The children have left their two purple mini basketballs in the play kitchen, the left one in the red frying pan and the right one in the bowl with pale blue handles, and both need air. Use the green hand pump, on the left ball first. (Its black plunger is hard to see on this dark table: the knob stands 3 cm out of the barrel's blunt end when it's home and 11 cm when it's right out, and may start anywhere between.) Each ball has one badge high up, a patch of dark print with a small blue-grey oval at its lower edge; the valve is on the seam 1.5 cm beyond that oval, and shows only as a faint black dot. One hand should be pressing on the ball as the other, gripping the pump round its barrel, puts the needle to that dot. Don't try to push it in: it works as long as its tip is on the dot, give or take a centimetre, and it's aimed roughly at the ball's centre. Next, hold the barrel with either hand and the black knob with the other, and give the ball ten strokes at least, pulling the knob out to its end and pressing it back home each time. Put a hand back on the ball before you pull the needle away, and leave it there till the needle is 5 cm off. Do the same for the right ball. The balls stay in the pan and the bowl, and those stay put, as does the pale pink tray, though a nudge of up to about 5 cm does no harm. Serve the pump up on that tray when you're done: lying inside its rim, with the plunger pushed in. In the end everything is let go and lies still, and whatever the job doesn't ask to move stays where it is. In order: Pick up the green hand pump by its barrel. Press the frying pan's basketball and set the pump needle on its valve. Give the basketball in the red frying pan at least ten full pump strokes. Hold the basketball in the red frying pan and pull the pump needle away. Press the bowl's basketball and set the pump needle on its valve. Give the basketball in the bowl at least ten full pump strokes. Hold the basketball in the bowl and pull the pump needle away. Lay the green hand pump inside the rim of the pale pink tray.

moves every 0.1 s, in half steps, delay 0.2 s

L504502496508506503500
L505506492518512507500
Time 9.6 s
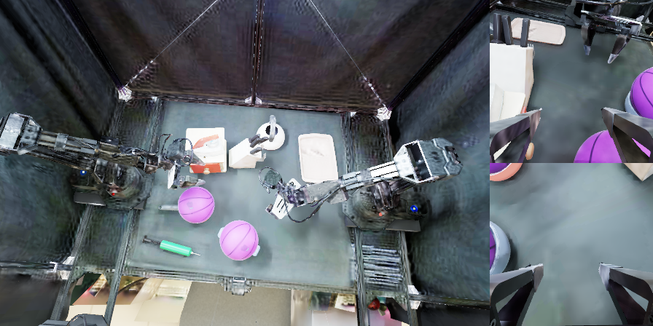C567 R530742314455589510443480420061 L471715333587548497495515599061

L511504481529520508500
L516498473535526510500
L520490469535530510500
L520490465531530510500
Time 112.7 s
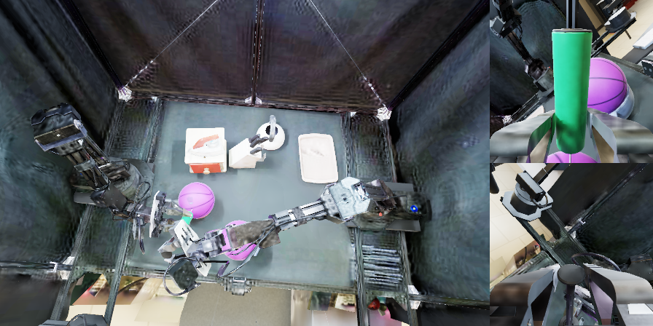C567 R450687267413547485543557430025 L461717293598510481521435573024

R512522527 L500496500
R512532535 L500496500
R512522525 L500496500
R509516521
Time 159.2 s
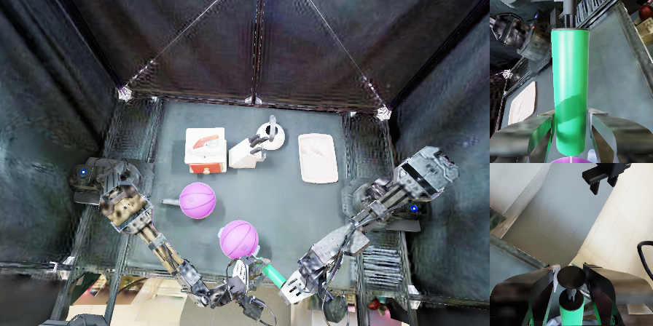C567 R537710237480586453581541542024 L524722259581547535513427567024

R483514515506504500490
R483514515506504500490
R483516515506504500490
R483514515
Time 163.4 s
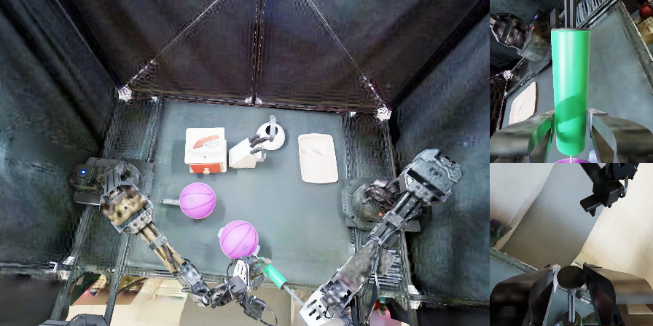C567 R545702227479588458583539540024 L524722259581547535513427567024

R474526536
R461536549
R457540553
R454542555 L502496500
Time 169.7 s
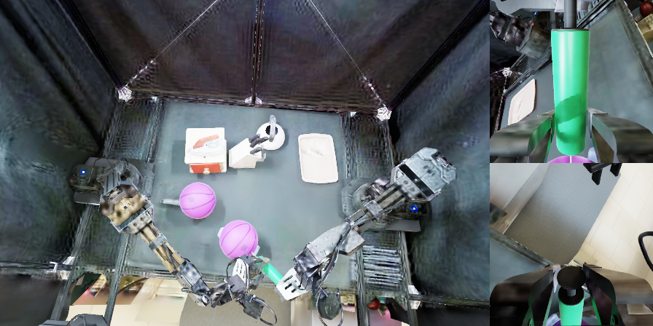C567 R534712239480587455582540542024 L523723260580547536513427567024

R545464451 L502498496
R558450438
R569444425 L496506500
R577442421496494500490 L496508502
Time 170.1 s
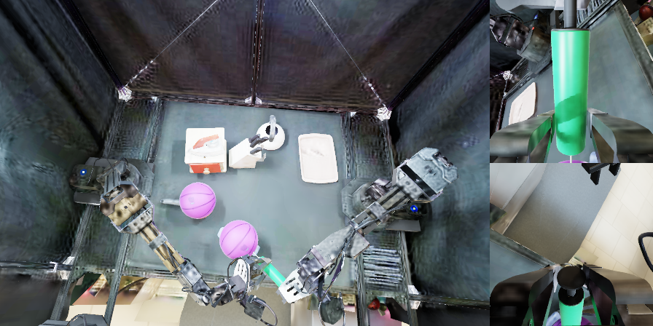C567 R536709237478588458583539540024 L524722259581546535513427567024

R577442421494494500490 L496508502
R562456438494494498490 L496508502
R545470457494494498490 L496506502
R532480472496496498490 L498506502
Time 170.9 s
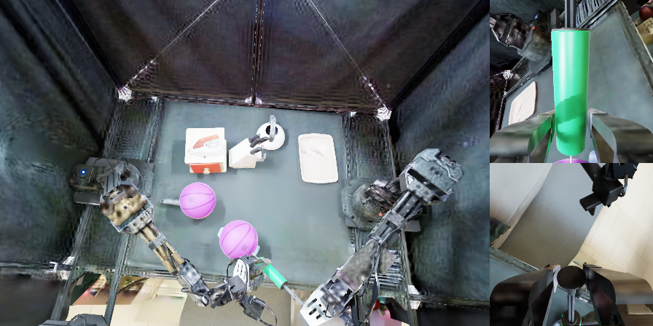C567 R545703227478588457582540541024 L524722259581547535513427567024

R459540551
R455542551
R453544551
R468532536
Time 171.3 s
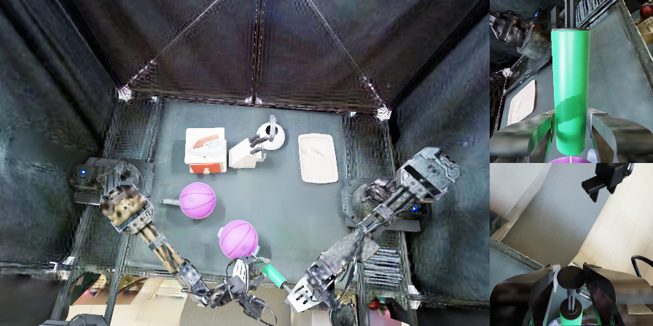C567 R537709236480587456581540542024 L524722259581547536512428568024

R485518517
R493508509
R511494491 L502496498
R528478472 L502496498
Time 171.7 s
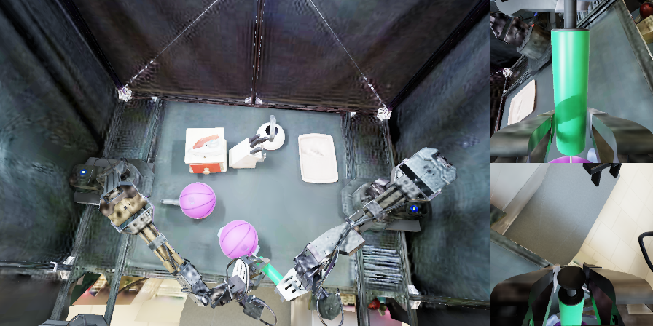C567 R534712239480587455582540542024 L523723259581547536513427567024

R545464455 L502496498
R558450438
R567440427
R573438423496496500490
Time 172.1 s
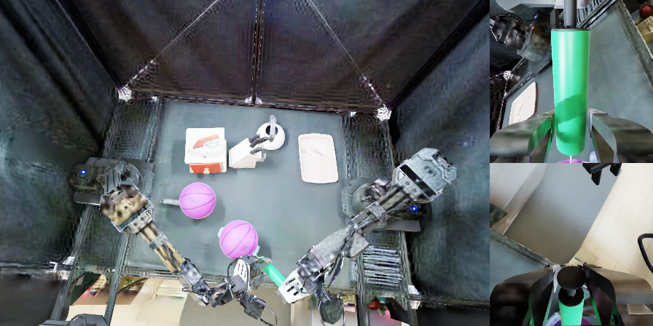C567 R537710236479588458583539540024 L524722260581546535513427567024

R573438423496496500490
R558452440494496500490
R541466459494494500490
R530476474494496498490
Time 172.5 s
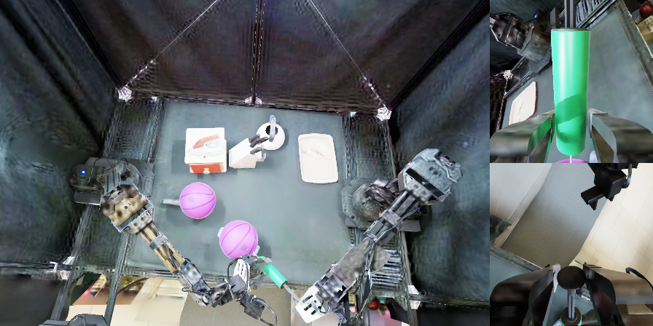C567 R544704228478588459583539540024 L524722260581547535513427567024

R510494495494496498490
R491510515494496498490
R476524534496496498490
R465534546
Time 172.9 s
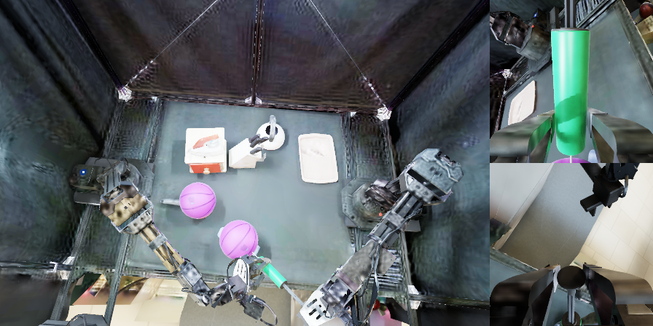C567 R545703227479588457582540541024 L524723259581547536513427567024

R463534545 L504498502
R472528534
R476524528
R480522523
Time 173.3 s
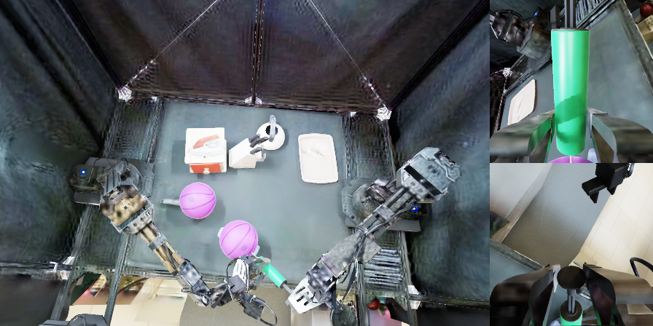C567 R539708235480588456582540542024 L524722260581547536512427568024

R481520521
R483518517
R487514515
R489512513
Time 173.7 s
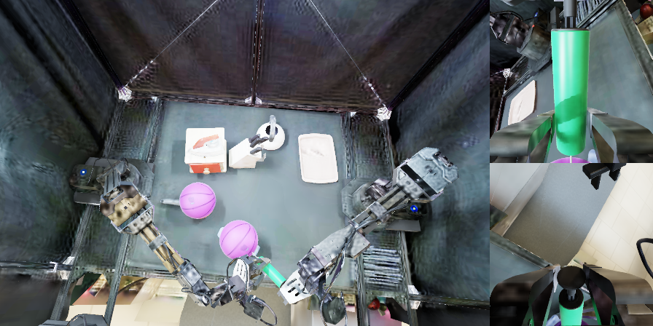C567 R535711238480588456582540541024 L524722259581547536512427568024

R493512509
R496508506
R500504502
R502502500
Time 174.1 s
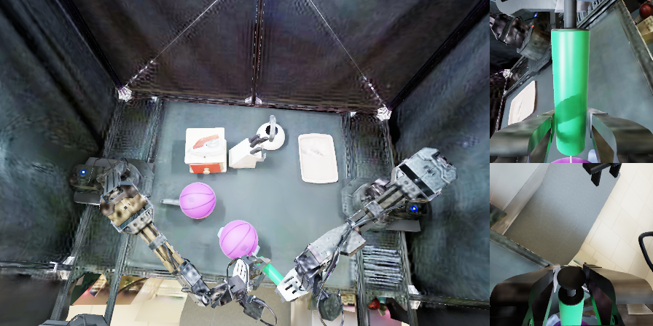C567 R534712239480587455582540541024 L524722259581547535513427567024

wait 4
R502500500
R504498498
R504498498500500500515 L500500502
R504498498500500500515 L498500502
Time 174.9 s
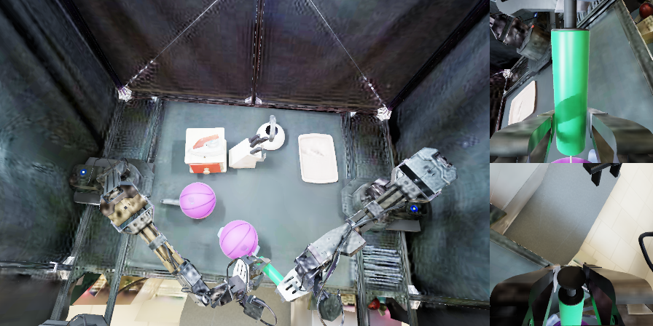C567 R535712239480587456582540542024 L524722259581547535513427567024

R510474505498500500522
R523450511498500498511 L496504502
R525440520498512494506 L496504502
R520436527495526490500 L498504504
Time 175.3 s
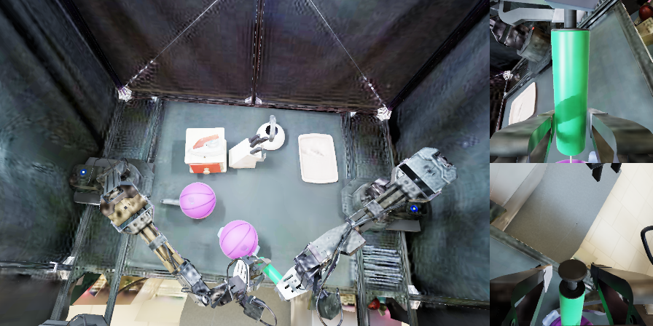C567 R535710241480588458582539542046 L524722259581546535513427567024

R504448534495534488500 L498504502
R495462540495538488500 L498504502
R485478545495540486500
R477482550495540486500
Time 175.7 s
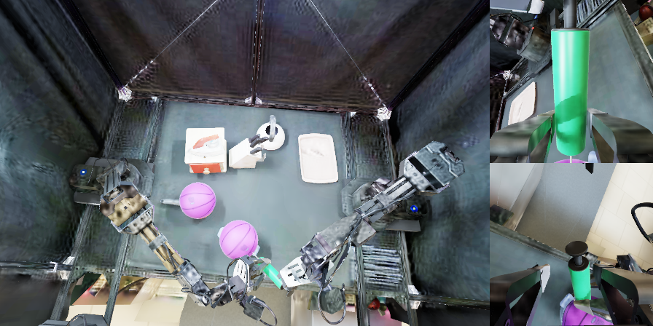C567 R536704249478590462592532524047 L524722259581547535513427567024

R469490552495538486485
R466496554495538484485
R459502553495538484491
R455510551497538482500
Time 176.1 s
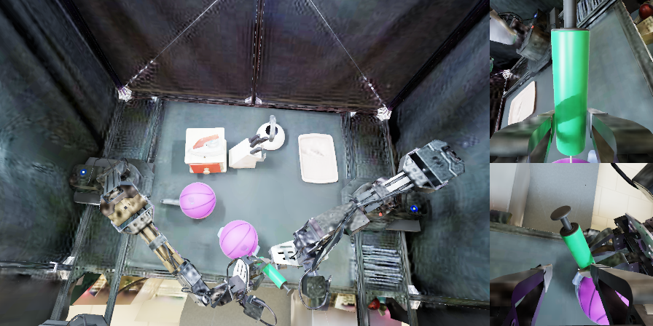C567 R530704261477591467597524499033 L524722259581547535513427567024

R468504530497524488500
R466508526497522488500
R458508529495526486500
R465508522495522488500
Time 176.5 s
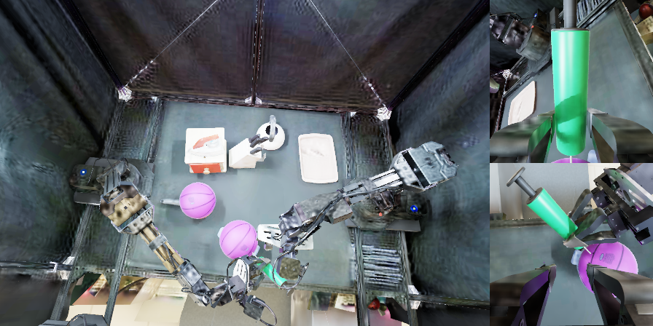C567 R523706270479593471597516480033 L524722259581547535513427567024

R458508527495524488500
R449512523495526486500
R459510515495522488500
R451510517497524486500
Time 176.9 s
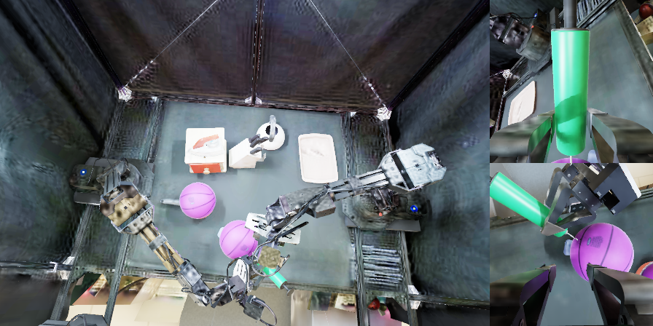C567 R516710277482595474593508463033 L524722259581547535513427567024

R443512516497526484500
R454510507497520488500
R456510503497520490500
R456508497497520490500
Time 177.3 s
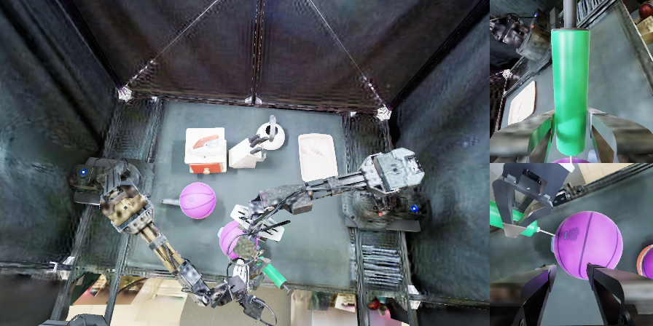C567 R507714283486596476586499448033 L524722259581547535513427567024

R467506490497512492500
R475504488498508494500
R477506486498508496500
R485512485
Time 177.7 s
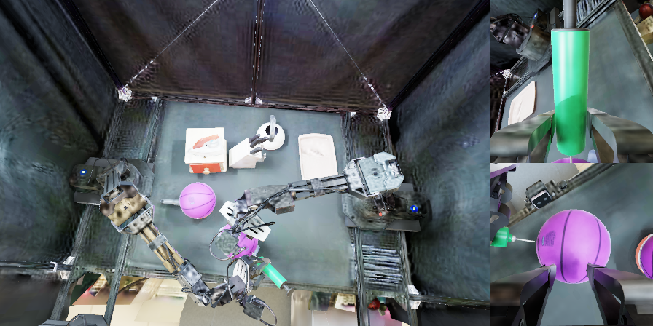C567 R501717284490597478580495440033 L524722259581547535513427567024

R493512484
R497506484
R501506486
R505508486
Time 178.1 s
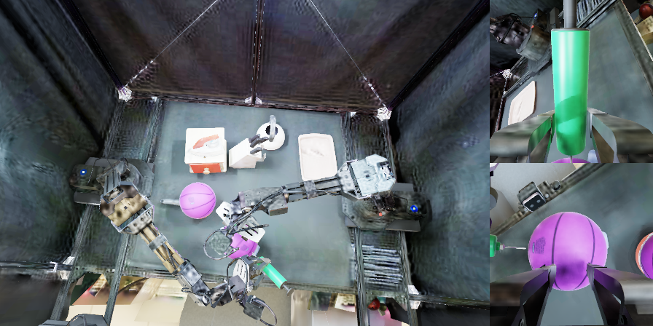C567 R499720284490597478578494437033 L524722259581547535513427567024

R505508486
R507510485
R505510484
R507510485
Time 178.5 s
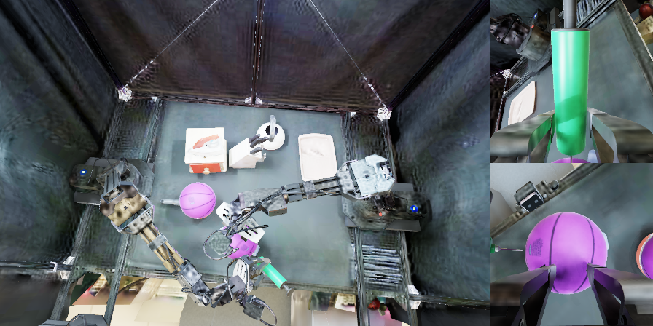C567 R498722284489597478577494437033 L524722259581547535513427567024

R507512485
R507514485
R507512485
R507514485
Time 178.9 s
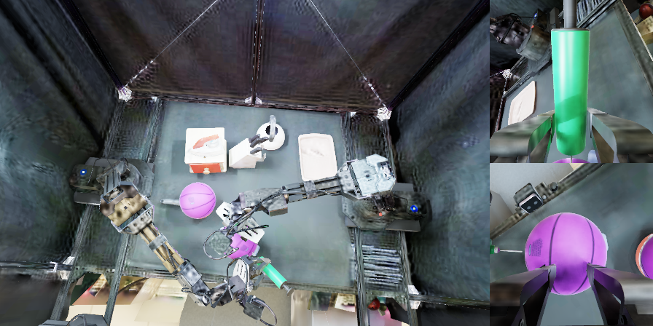C567 R498722284488597478577495436033 L524722259581547535513427567024

R507512484
R507512484498496498500
R507512484498496498500
R507514485498496496500
R507514485498494496500
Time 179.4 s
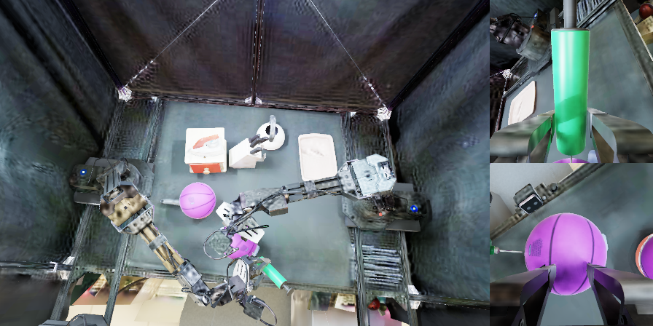C567 R498722284488597478577495436033 L524722259581547535513427567024

R507512485498494496500
R509514485500496496500
R509514485
R507514485
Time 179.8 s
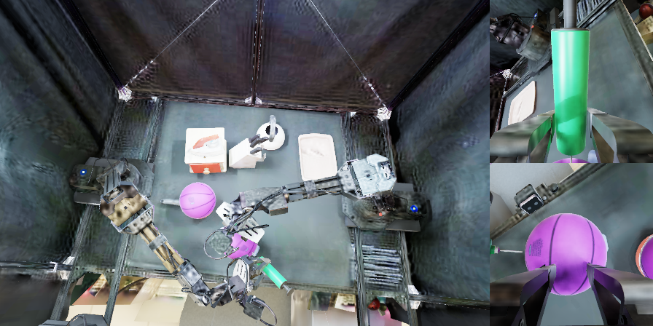C567 R498722284488597477577495437033 L524722259581547535513427567024

R505514490 L511488489
R502514494 L522480474
R502514494 L538470461
R503514492 L543468455
R503514492 L544468467
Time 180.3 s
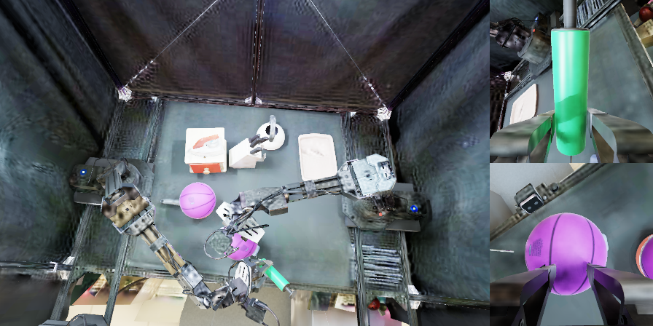C567 R498722284488597477577494437033 L526720257581547535513427567024

R503514492 L545466481
R503514492 L538476497500502496490
R503514492 L531488512502504494490
R518490493498492502500 L527496518505508492490
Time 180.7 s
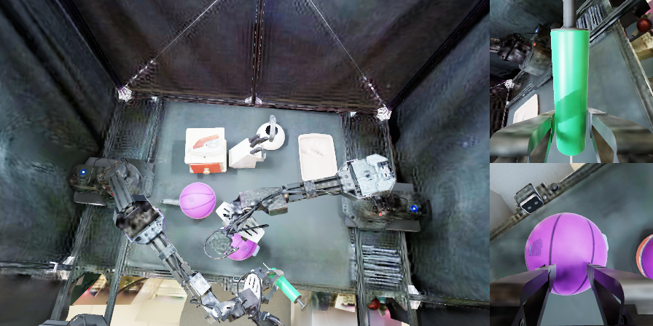C567 R498722284488597477577494437033 L533714251581547535514426566024

R530466494497488510500 L527500520509510489490
R550450493497484518526 L526490522507510487490
R565436488496482524526 L524478524505510488490
R567430483494482526515 L520476523503508490490
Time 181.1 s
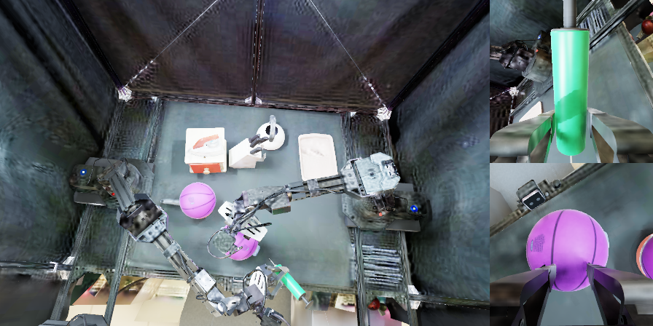C567 R502721285487596477580497440043 L537717254585541533514422561024

R569434479494482526500 L519478521503508490490
R572442475496480524500 L519482521503508492490
R576442473496480524500 L520480523505508492490
R580444469496478524500 L520478525503508492490
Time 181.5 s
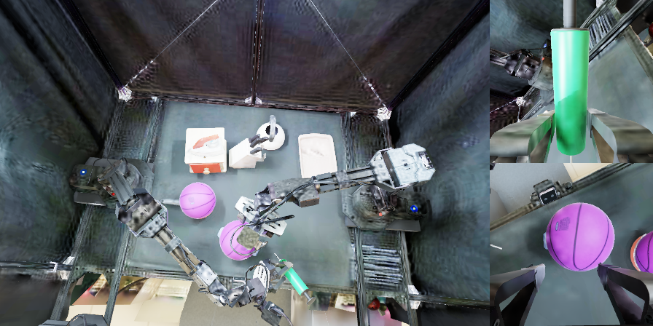C567 R513711286475593475585509447058 L540716257588536530514419557024

R580448469496478524500 L520478525503510492490
R576452469496478524500 L520478525503510492490
R578456467496478524500 L520478527503510492490
R580456467496478524500 L520474527503510492490
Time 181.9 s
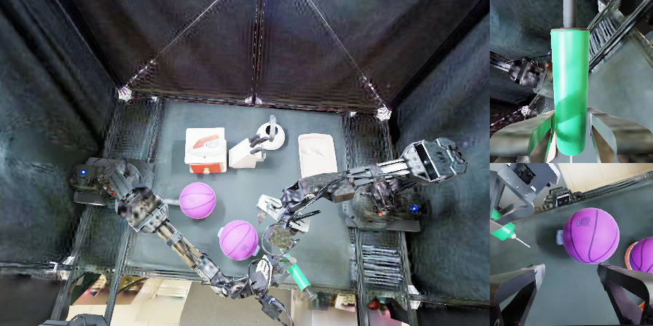C567 R525702285464589471587521456058 L543716261591532526514417553024

R574462467497478522500 L518476525504508494490
R576468463498476524500 L520474531504510494490
R580474461498474526500 L522474533504512494490
R564482464497478522500 L518476529502508496490
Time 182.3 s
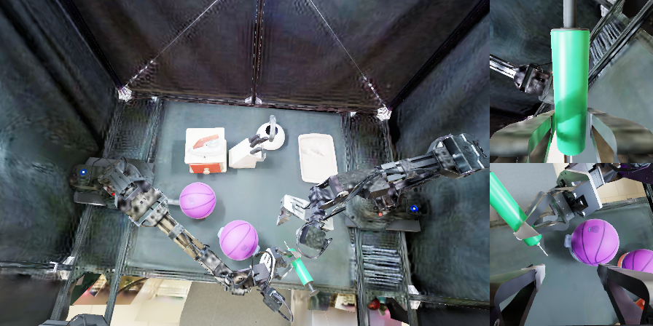C567 R537695282455583467587534466058 L546715265593529521515414549024

R563492460499478522500 L518476529502506496490
R567498457500474526500 L516480525502506496490
R566508443500468532500 L513482519500506496490
R560520438500468532500 L511484517
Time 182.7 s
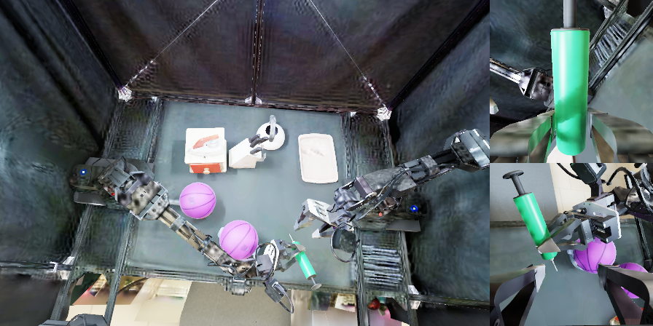C567 R548692278446574461584549476058 L550713269595527517517413546024

R530538434502474524500 L507482514
R508548433501482514500 L503484508
R494550440499488508500 L502484504
R495538456498490504500 L500484504
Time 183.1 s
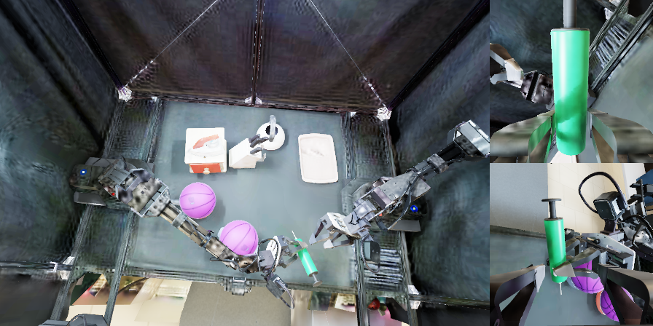C567 R553696269439565454576564489058 L551713270595526515517412545024

R494532464500494500500 L500484504
R492530468 L500484504
R492530468500496494500 L500488504
R494526470498496494500 L502494504
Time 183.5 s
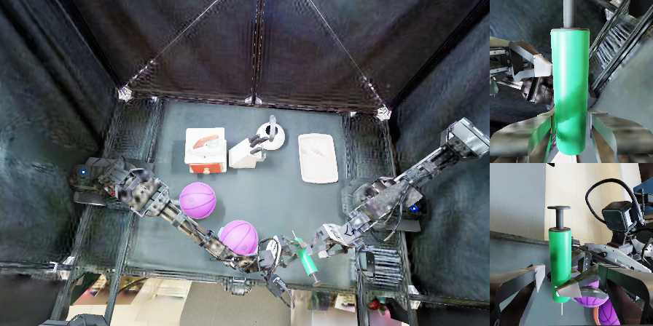C567 R551701264438563453575566491058 L551712270595526515516412545024

R496520472
R498516476
R499514478
R498514476
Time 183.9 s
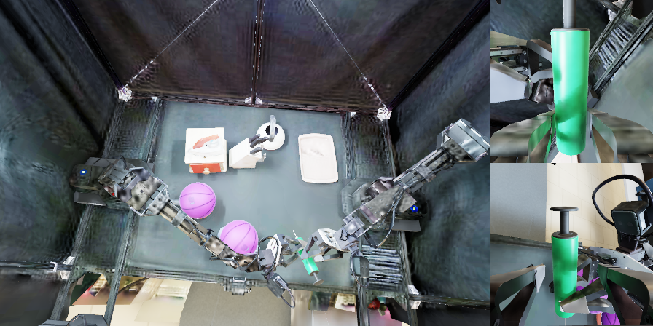C567 R549704262439564452575565491058 L551711271595526515516413546024

R498514476
R500512476
R503508478
R505504482
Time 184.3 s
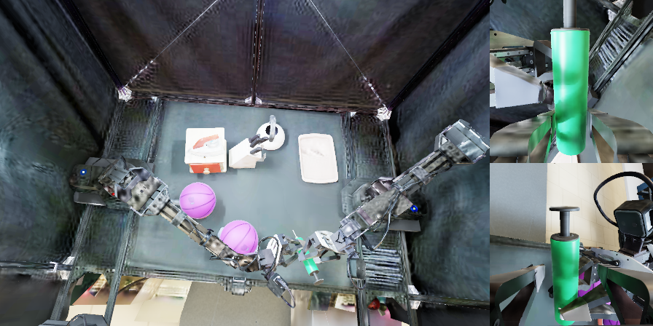C567 R548706261439564452576565491058 L551711271595526515516413546024

R507502482
R505502484
R505502484
R505500486
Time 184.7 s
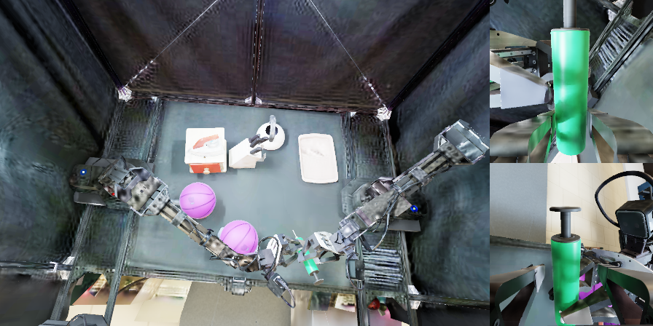C567 R547706260440564452576564491058 L551711271595526515516413546024

R503498492
R502496494
R498496496
hold
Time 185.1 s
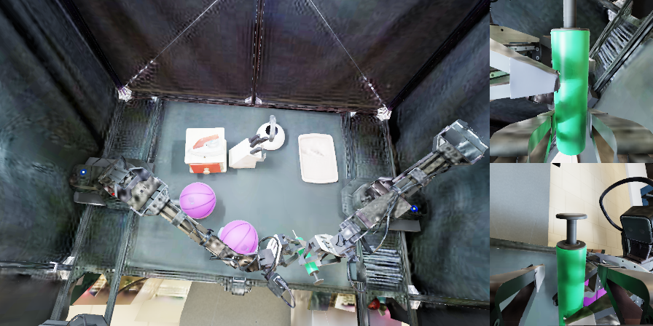C567 R548707259441564451576564492058 L551711271595526515516413546024

hold
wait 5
R502500502500500500493
R504496504500500500493
R504496504500500502460
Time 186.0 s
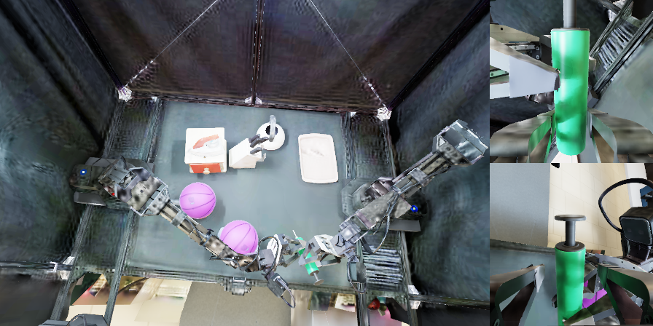C567 R548706259441564451576564492057 L551711271595526515516413546024

R504496504500500502460
R504500502502500500462
R502500504502500502472
R502500502500500500472
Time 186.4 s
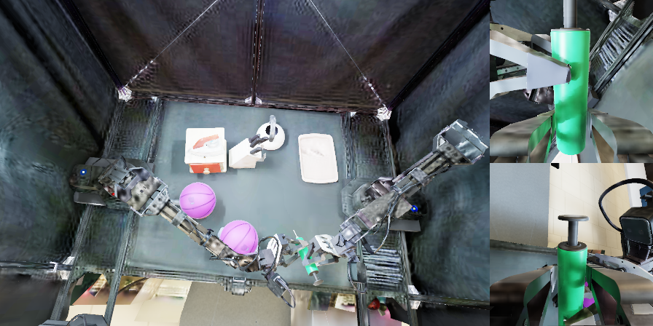C567 R548706259441564451576564491029 L551711271595525515516413546024

R502500502500498500472
hold
hold
L498504500
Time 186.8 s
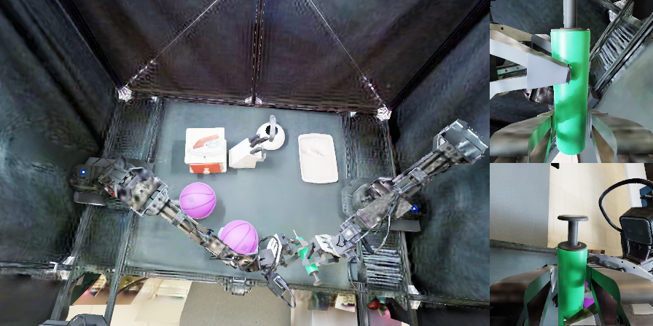C567 R548706259441564451576564492029 L551711271596525515516413546024

L498504498
hold
hold
hold
hold
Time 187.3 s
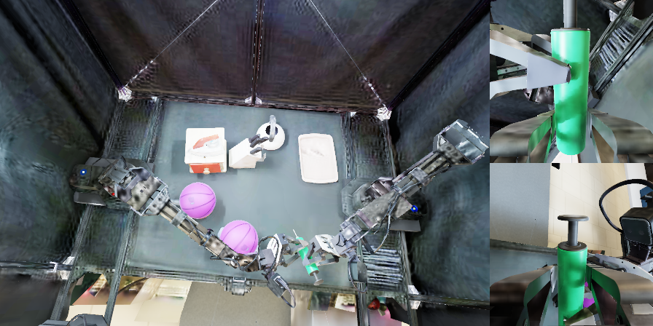C567 R549706259441564451576564492029 L551711271596525515516413546024

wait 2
L500502500500500500525
L500502500500500500525
L500502500500500500520
hold
